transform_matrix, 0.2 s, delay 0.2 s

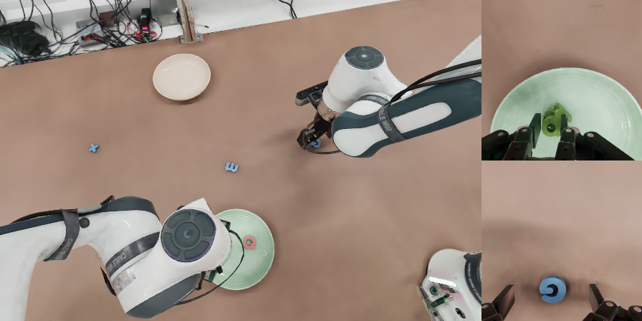R 449 -310 15, -1 0 -100, 22 -98 0, 84. L 194 43 50, 0 -1 -100, 87 -49 0, 23. Camera 141 1 747, 38 -8 -92, -22 -98 0
right matrix: 0.976 0.220 -0.008 0.449 0.220 -0.976 0.001 -0.310 -0.007 -0.003 -1.000 0.015; gripper: 0.084
left matrix: 0.493 0.870 -0.003 0.194 0.870 -0.493 -0.007 0.043 -0.008 0.001 -1.000 0.050; gripper: 0.023

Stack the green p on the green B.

right matrix: 0.976 0.218 -0.009 0.449 0.218 -0.976 0.001 -0.310 -0.008 -0.002 -1.000 0.015; gripper: 0.042
left matrix: 0.494 0.870 -0.004 0.194 0.870 -0.494 -0.006 0.043 -0.007 0.000 -1.000 0.055; gripper: 0.039
